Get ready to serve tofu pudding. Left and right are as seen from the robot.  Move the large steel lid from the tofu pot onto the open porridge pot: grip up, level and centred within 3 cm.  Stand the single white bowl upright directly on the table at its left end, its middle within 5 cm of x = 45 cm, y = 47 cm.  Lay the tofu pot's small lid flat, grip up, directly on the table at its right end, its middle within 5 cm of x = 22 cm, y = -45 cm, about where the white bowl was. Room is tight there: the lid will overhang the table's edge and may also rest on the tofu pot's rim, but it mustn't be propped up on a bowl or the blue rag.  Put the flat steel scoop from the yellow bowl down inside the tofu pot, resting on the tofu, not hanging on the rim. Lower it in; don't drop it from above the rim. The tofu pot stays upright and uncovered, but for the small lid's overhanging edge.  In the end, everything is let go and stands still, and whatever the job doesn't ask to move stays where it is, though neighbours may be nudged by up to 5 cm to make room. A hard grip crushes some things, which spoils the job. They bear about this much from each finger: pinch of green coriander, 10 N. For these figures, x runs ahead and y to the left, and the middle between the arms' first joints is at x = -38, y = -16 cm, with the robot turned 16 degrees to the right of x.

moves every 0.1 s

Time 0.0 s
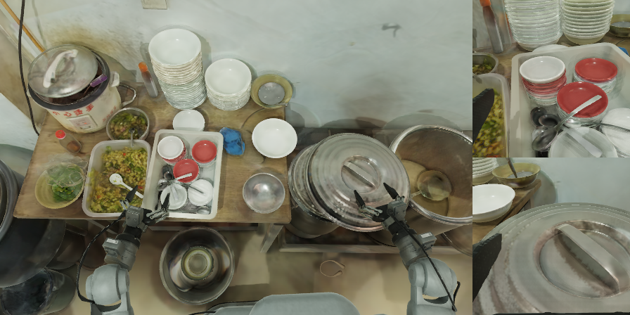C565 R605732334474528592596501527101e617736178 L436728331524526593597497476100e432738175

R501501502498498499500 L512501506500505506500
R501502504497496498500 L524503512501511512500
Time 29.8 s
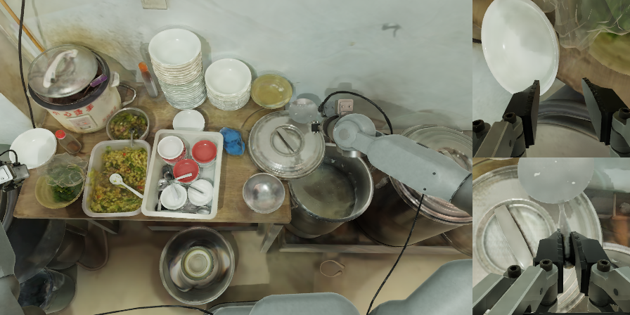C565 R570728384496583555600501506012e630633279 L321736348481585549535552422033e384684234

R517500471500503500490
R518499470500503500490
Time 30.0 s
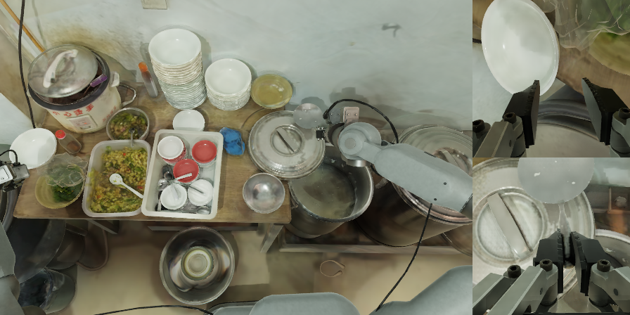C565 R574728379497583556600500504012e634634275 L321736348481585549535552422033e384684234

R520500470500504501490
R519501469500503501490
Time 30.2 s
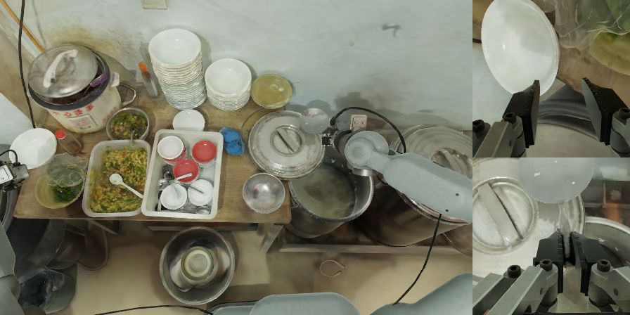C565 R578728372498583556600501501012e639635269 L321736348481585549535552422033e384684234

R519501470500503500490
R519500470500504500490e525516474
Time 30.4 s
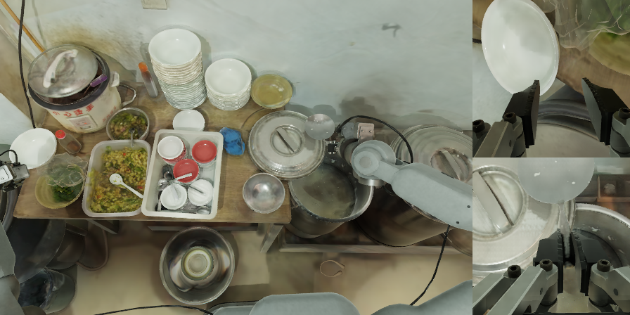C565 R582728366500583556600501499012e643637264 L321736348481585549535552422033e384684234

R519501470500504500490e525520474
R517502470500503501490
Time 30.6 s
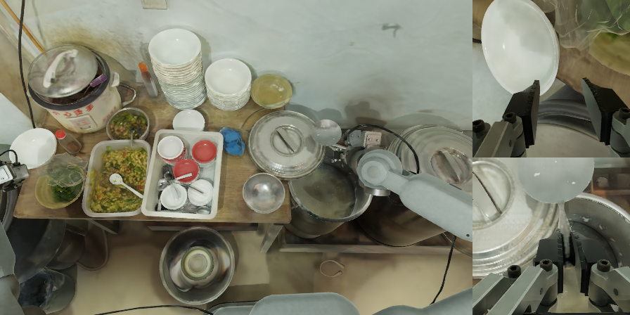C565 R586729360502583556600501496012e648642259 L321736348481585549535552422033e384684234

R515505470500503501490
R516508470500504500490
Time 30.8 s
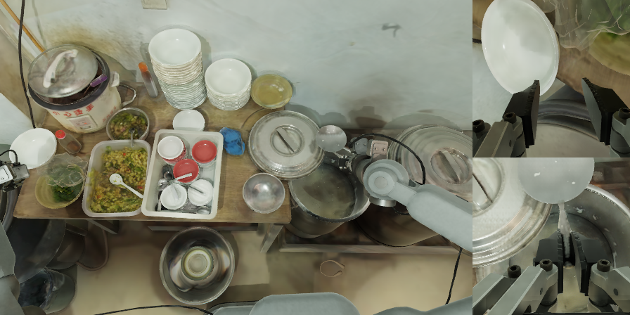C565 R589730354503583556600501493012e652645253 L321736348481585549535552422033e384684234

R514511470500504500490
R512513470500504500490
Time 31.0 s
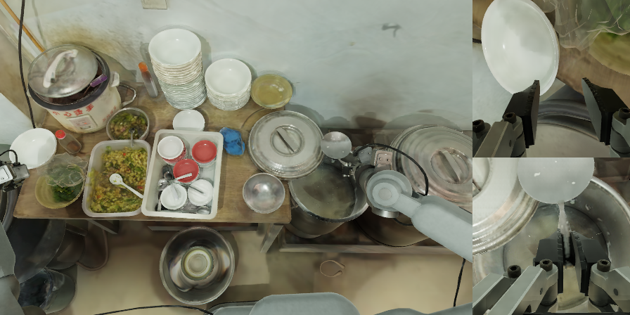C565 R592732350505583556600500491012e655648250 L321736348481585549535552422033e384684234

R509518470500504501490
R506521471500503501490
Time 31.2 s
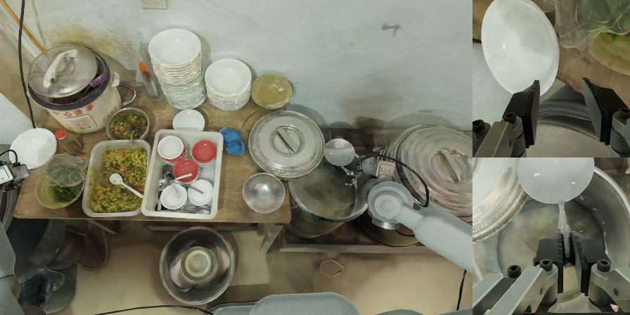C565 R595736343507583556599501487012e658655245 L321736348481585549535552422033e384684234

R504526475499503500490
R503529479500503500490
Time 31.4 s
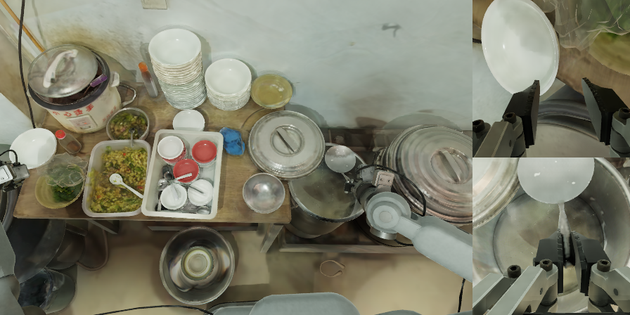C565 R595741339508582556599501485012e659658243 L321736348481585549535552422033e384684234

R501534484e502511501
R497537488498502501490
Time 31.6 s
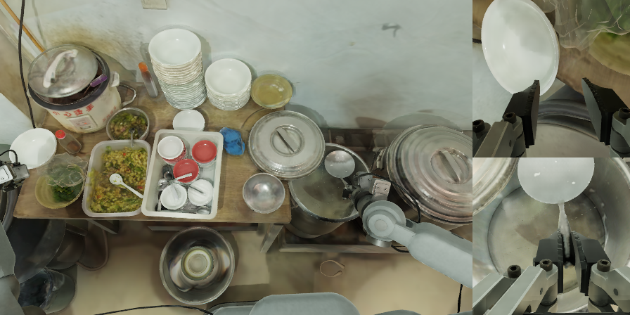C565 R595748336509582556599501483012e659660243 L321736348481585549535552422033e384684234

R495537496
R495536501
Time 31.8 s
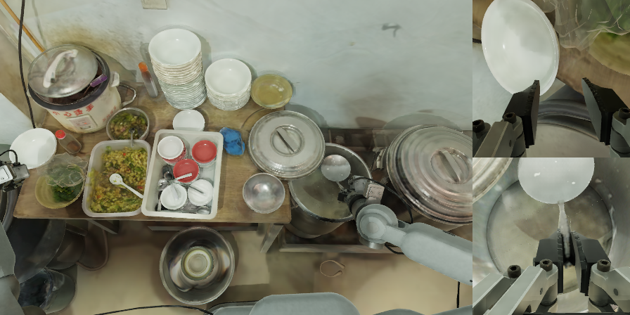C565 R594753336508583556598502483012e658658247 L321736348481585549535552422033e384684234

R497537503
R497537503
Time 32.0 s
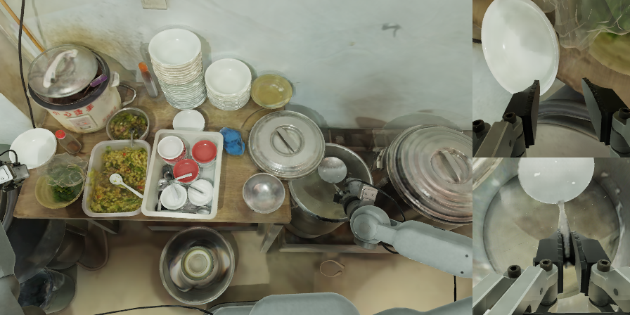C565 R592762337508583555598502483012e655656255 L321736348481585549535552422033e384684234

R497536503
R496535504
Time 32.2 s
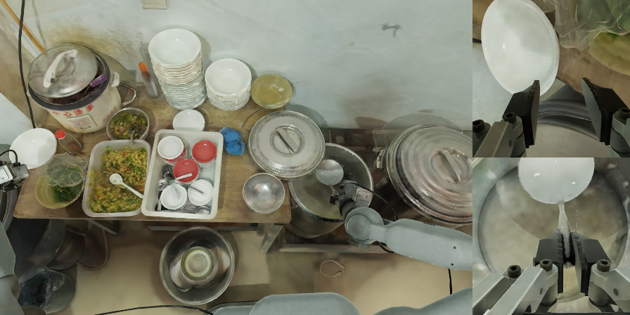C565 R591769338509583555598501483012e652656262 L321736348481585549535552422033e384684234

R496533505
R497528504
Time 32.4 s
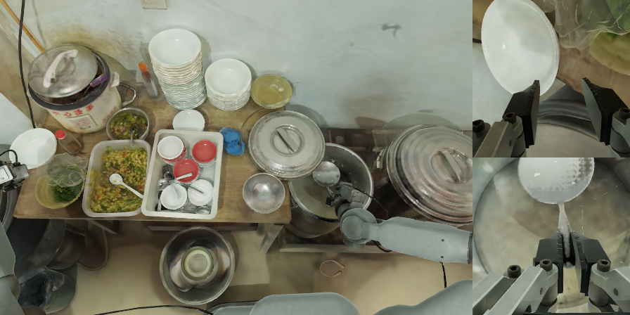C565 R591774339509583555598501483012e650657267 L321736348481585549535552422033e384684234

R498522503
R499512503
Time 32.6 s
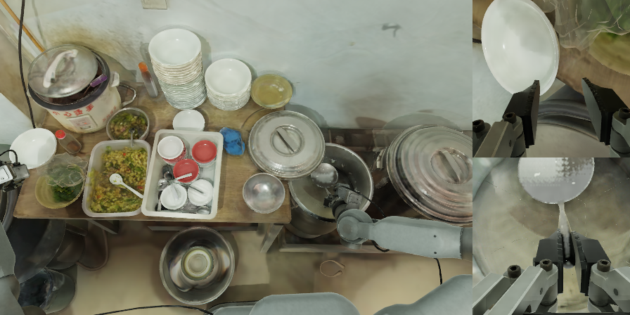C565 R590779339509583555598501483012e648658271 L321736348481585549535552422033e384684234

R499509503e498508506
R498510504e498509506
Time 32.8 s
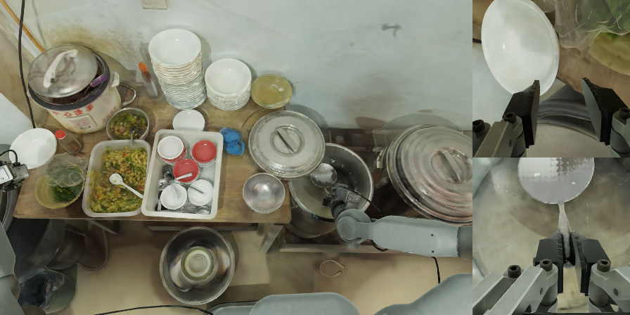C565 R589781340509583555599501483012e647660272 L321736348481585549535552422033e384684234

R499511502
R500508502
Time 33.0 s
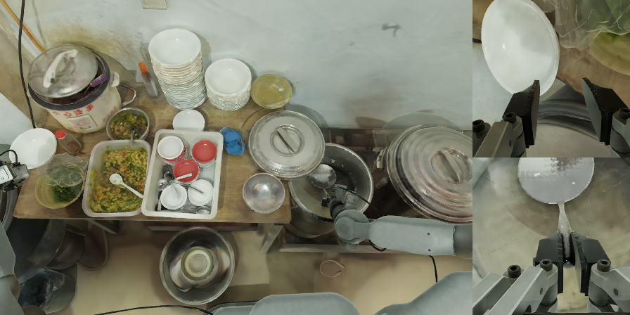C565 R589783340509583555598501483012e647661274 L321736348481585549535552422033e384684234

R499507502
R499507503
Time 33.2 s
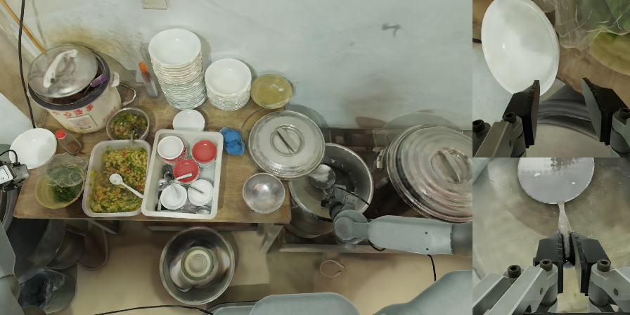C565 R589785340509583555598501483012e646662275 L321736348481585549535552422033e384684234

R499507503
R499506503
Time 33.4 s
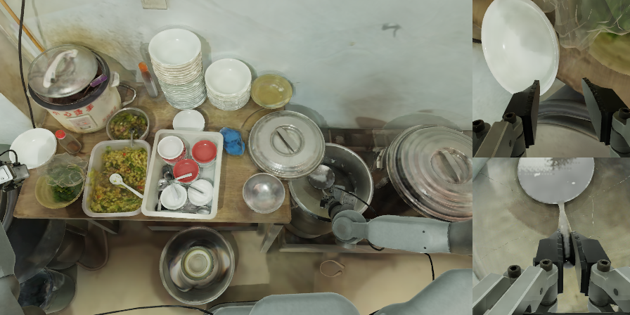C565 R589786340509583555598501483012e645662276 L321736348481585549535552422033e384684234

R500503502
hold
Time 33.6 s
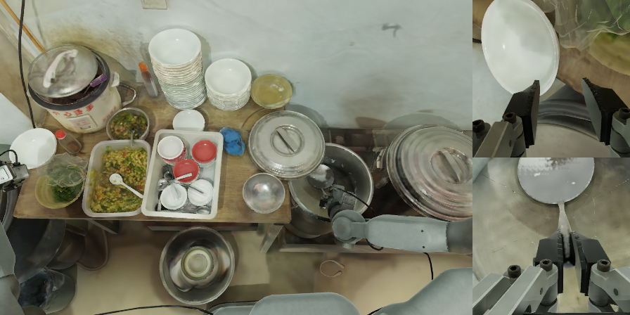C565 R589786341509583555598501483012e645663277 L321736348481585549535552422033e384684234

hold
hold
R501501500500500500533
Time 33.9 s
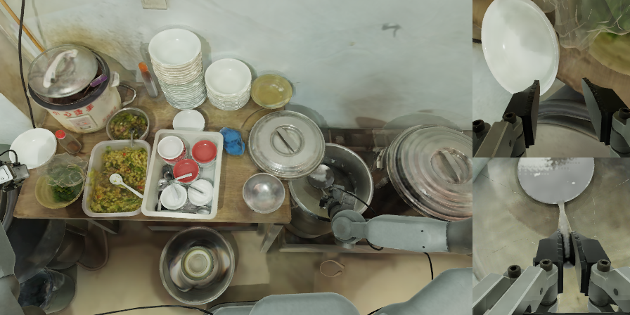C565 R589786341509583555598501483014e645663277 L321736348481585549535552422033e384684234

R501500500500500500533
R501500500500500500528
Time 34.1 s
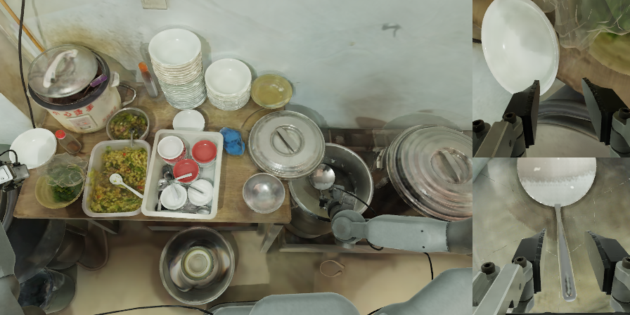C565 R589786341509583555599501483039e645663277 L321736348481585549535552422033e384684234

R501500500500500500510
hold
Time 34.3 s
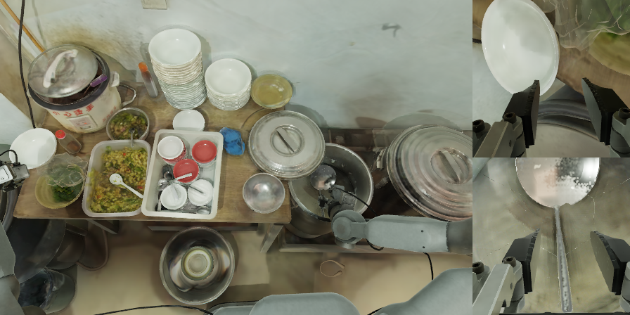C565 R589787341509583555599501483044e645663276 L321736348481585549535552422033e384684234

hold
hold
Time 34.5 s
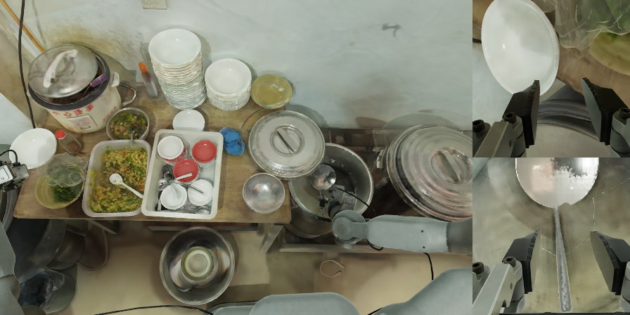C565 R589787341509583555599501483044e645663276 L321736348481585549535552422033e384684234

hold
R499481494
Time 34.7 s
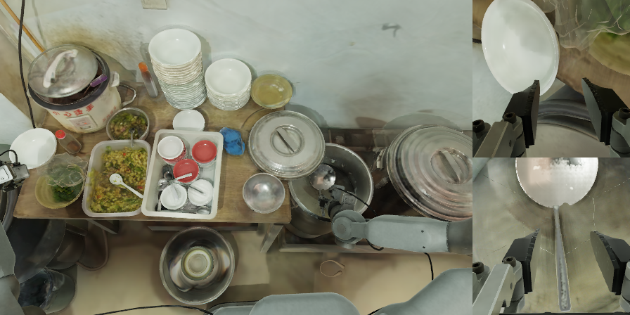C565 R589785340509583555598501483044e646662275 L321736348481585549535552422033e384684234

R498463489
R494453487
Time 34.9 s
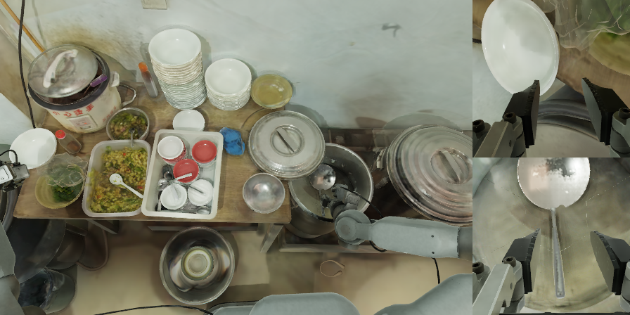C565 R589780339509583555598500482044e648660272 L321736348481585549535552422033e384684234

R494453486
R494453486
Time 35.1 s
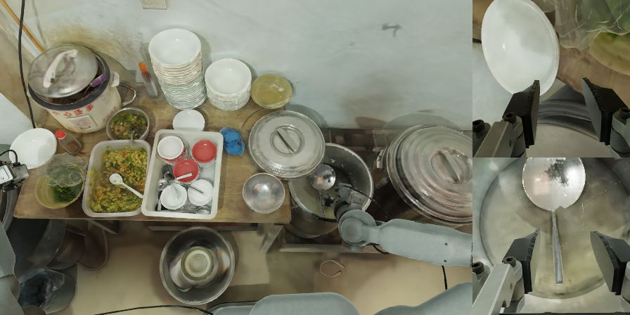C565 R589770336509583554598500482044e651657265 L321736348481585549535552422033e384684234

R494453486
R494452487
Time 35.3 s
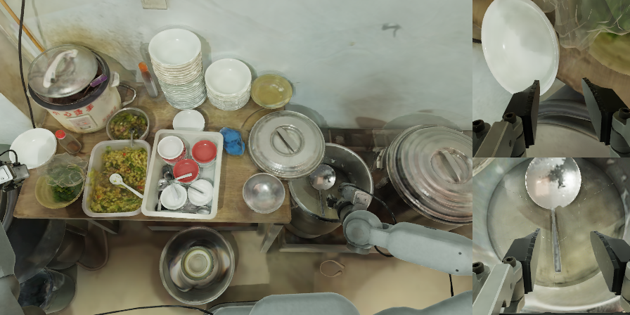C565 R588759332510584554598500482044e654656256 L321736348481585549535552422033e384684234

R494451488
R495469494
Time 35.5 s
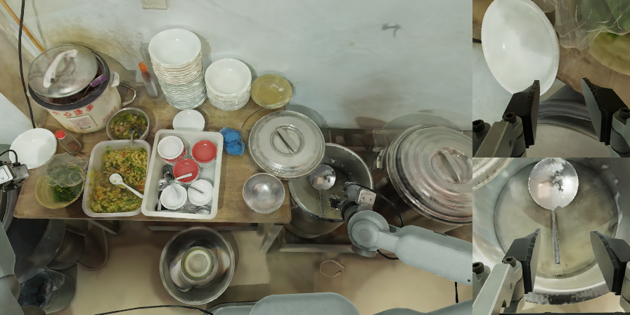C565 R588752330509584554598500482044e656656251 L321736348481585549535552422033e384684234

R496488500
R499499499
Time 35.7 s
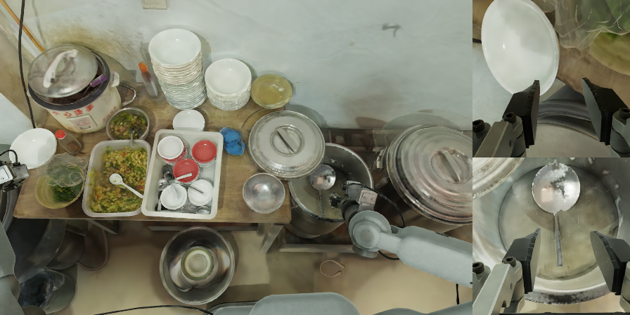C565 R587749330509583555599501483044e657656250 L321736348481585549535552422033e384684234

R499500498
R499500498
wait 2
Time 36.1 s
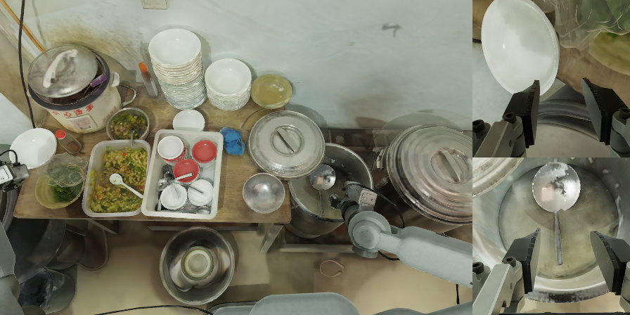C565 R587749330509583555599501483044e657656250 L321736348481585549535552422033e384684234

hold
hold
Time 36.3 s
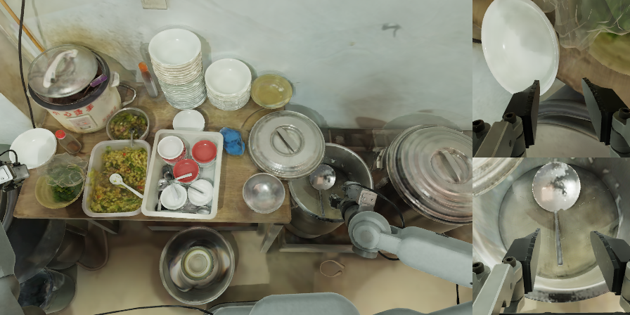C565 R587749330509583555599501483044e657656250 L321736348481585549535552422033e384684234

hold
hold
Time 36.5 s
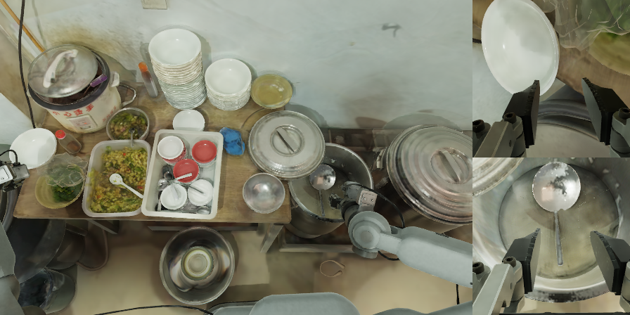C565 R587749330509583555599501483044e657656250 L321736348481585549535552422033e384684234

hold
hold
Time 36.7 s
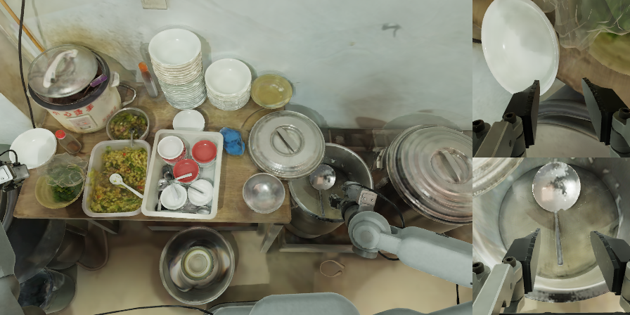C565 R587749330509583555599501483044e657656250 L321736348481585549535552422033e384684234

hold
hold
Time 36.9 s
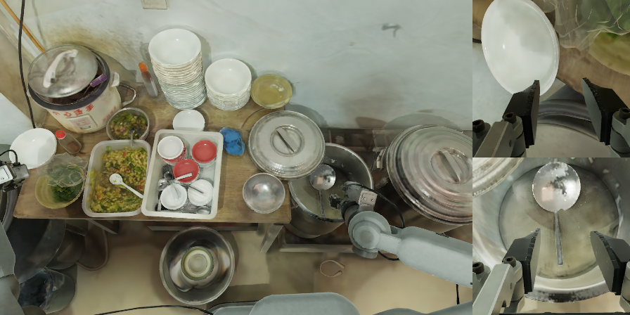C565 R587749330509583555599501483044e657656250 L321736348481585549535552422033e384684234

hold
hold
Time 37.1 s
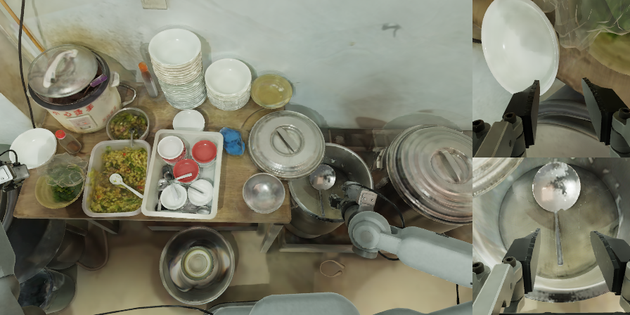C565 R587749330509583555599501483044e657656250 L321736348481585549535552422033e384684234

done
